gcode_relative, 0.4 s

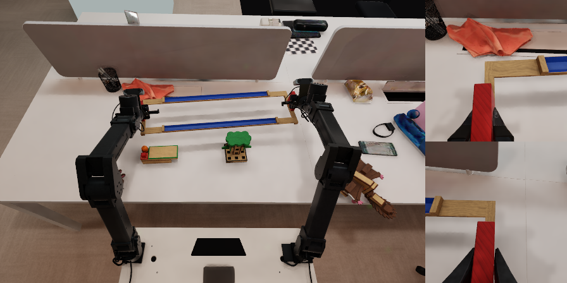R 622 -349 151, 80 9 -59, 10 -99 0, 16. L 547 335 151, 80 9 -59, 11 -99 0, 16. Camera -93 41 915, 53 -2 -85, 0 -100 2

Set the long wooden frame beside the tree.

T1 G91 G1 X-36.8 Y7.9 Z51.8 A0.0 B0.2 C-0.5 S0.0
T2 G91 G1 X-31.4 Y7.2 Z51.8 A-0.1 B0.1 C-0.6 S0.0
